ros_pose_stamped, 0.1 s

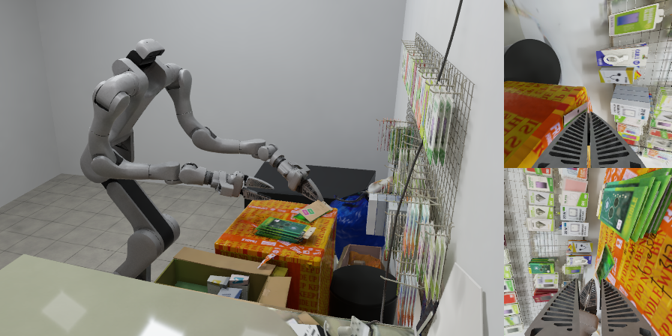R 526 7 106, 92 32 -25, -23 -8 -97, 38. L 708 167 35, 82 -38 -44, 40 -17 90, 0. Camera 1057 -1673 855, -32 88 -34, 94 34 0
right_pose: {position: {x: 0.5263, y: 0.0072, z: 0.1056}, orientation: {x: -0.642, y: 0.459, z: -0.355, w: 0.501}}
right_gripper: {position: 0.0383}
left_pose: {position: {x: 0.7081, y: 0.1669, z: 0.0350}, orientation: {x: 0.710, y: 0.463, z: 0.282, w: 0.450}}
left_gripper: {position: 0.0002}

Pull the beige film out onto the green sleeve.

right_pose: {position: {x: 0.5263, y: 0.0070, z: 0.1057}, orientation: {x: -0.642, y: 0.459, z: -0.354, w: 0.502}}
right_gripper: {position: 0.0395}
left_pose: {position: {x: 0.7072, y: 0.1677, z: 0.0329}, orientation: {x: 0.710, y: 0.463, z: 0.282, w: 0.449}}
left_gripper: {position: 0.0000}
